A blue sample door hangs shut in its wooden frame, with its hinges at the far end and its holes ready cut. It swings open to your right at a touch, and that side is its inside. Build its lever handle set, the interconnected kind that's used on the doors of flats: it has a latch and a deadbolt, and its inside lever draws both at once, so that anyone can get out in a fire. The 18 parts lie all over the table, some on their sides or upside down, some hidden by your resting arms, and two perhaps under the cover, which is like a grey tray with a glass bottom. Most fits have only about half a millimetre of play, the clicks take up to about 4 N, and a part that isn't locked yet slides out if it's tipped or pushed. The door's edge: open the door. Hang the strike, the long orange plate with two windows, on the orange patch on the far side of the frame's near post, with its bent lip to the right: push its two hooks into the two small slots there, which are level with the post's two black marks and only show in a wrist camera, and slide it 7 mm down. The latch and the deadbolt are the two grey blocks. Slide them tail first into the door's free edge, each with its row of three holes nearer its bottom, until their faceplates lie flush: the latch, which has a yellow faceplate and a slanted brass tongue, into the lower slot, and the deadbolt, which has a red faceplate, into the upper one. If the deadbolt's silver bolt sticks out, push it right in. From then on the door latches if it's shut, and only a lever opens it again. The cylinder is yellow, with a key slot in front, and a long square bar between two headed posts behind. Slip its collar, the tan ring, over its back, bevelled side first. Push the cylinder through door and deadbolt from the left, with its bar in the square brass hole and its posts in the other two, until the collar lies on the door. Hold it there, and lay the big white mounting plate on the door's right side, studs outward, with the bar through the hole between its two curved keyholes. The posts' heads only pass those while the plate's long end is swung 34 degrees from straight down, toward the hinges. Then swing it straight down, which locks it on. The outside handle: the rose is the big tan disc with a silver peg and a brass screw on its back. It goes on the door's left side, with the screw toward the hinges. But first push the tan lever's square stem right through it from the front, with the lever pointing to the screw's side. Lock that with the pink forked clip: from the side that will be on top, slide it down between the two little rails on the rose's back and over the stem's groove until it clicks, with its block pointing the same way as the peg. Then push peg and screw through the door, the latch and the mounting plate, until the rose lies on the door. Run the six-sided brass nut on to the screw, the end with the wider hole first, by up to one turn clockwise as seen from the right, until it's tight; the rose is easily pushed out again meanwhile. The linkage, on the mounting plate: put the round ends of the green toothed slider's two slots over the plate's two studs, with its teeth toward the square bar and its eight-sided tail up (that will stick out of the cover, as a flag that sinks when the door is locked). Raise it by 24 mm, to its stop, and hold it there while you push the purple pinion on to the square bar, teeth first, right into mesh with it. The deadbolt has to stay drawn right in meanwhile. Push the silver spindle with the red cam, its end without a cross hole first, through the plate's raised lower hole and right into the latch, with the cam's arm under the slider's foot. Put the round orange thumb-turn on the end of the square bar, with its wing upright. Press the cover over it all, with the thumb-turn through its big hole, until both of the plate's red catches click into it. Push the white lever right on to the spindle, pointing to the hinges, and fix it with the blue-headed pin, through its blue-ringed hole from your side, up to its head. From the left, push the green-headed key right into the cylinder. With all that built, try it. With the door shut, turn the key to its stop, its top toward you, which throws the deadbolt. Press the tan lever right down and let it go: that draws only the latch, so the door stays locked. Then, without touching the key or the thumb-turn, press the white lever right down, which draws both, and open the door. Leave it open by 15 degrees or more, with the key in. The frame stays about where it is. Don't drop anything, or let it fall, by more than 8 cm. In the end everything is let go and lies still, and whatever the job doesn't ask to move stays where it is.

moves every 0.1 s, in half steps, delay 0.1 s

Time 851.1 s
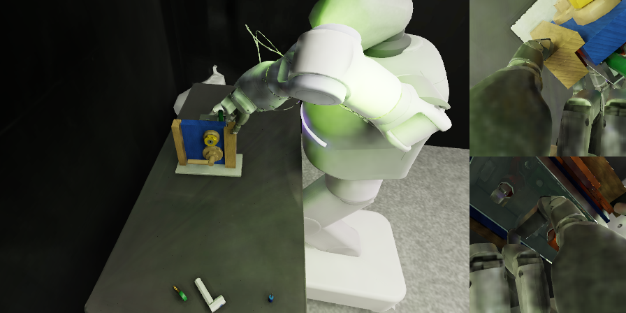C546 R480679458484537409598497481039e577638531 L496656436449585491497509600042e538558360

R500500492
R500500494
R502500494
R500500494
